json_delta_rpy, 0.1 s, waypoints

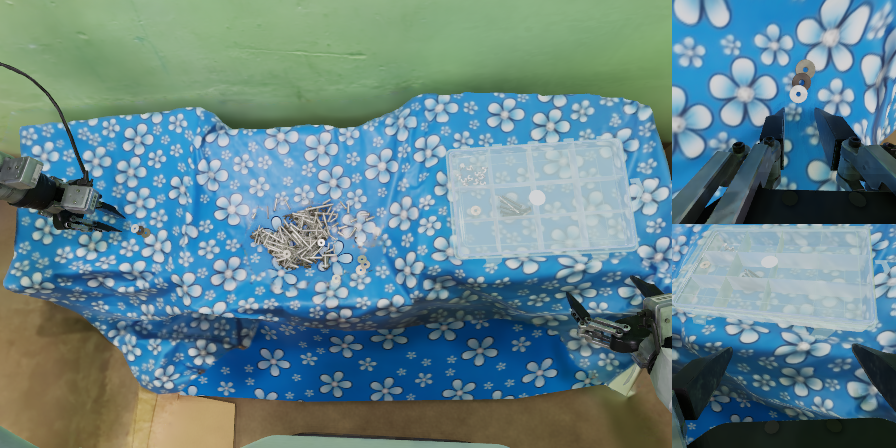R 294 -329 105, 78 22 -59, 26 -97 -3, 101. L 422 502 34, -3 -38 -92, -100 9 0, 26. Camera 140 2 873, 31 9 -95, 2 -100 -9

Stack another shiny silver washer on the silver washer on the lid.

{"left": {"position": {"x": -1.0, "y": -5.2, "z": -4.8}, "rotation": {"roll": -1.5, "pitch": -1.1, "yaw": 0.1}}}
